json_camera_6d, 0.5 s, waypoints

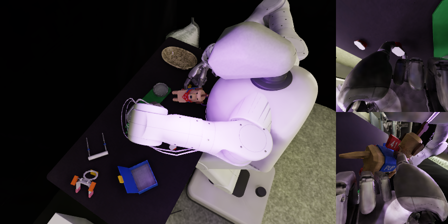R 136 -102 1065, -7 98 -19, 59 -11 -80, 58, tips -55 -61 202, -55 -135 202, -26 -77 96, -5 -81 91, 14 -87 80. L -44 50 1125, -1 50 87, 40 -79 46, 36, tips -44 73 197, -44 119 197, -22 72 103, -2 75 100, 16 82 87. Camera 1045, 0 -51 -86
{"right": {"position": [0.136, -0.102, 1.065], "rotation": [0.803, 0.162, 0.573, 0.592, -0.113, -0.798], "gripper": 0.058, "thumb": [-0.055, -0.061, 0.202], "index": [-0.055, -0.135, 0.202], "middle": [-0.026, -0.077, 0.096], "ring": [-0.005, -0.081, 0.091], "little": [0.014, -0.087, 0.080]}, "left": {"position": [-0.044, 0.050, 1.125], "rotation": [-0.915, -0.354, 0.193, 0.404, -0.792, 0.457], "gripper": 0.036, "thumb": [-0.044, 0.073, 0.197], "index": [-0.044, 0.119, 0.197], "middle": [-0.022, 0.072, 0.103], "ring": [-0.002, 0.075, 0.100], "little": [0.016, 0.082, 0.087]}}

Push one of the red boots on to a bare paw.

{"right": {"position": [0.119, -0.133, 1.048], "rotation": [0.461, -0.140, 0.876, 0.883, -0.027, -0.469], "gripper": 0.041, "thumb": [-0.055, -0.061, 0.202], "index": [-0.055, -0.135, 0.202], "middle": [-0.026, -0.077, 0.096], "ring": [-0.005, -0.081, 0.091], "little": [0.014, -0.087, 0.080]}, "left": {"position": [-0.039, 0.033, 1.117], "rotation": [-0.982, -0.006, 0.190, 0.086, -0.903, 0.420], "gripper": 0.021, "thumb": [-0.044, 0.073, 0.197], "index": [-0.044, 0.119, 0.197], "middle": [-0.022, 0.072, 0.103], "ring": [-0.002, 0.075, 0.100], "little": [0.016, 0.082, 0.087]}}
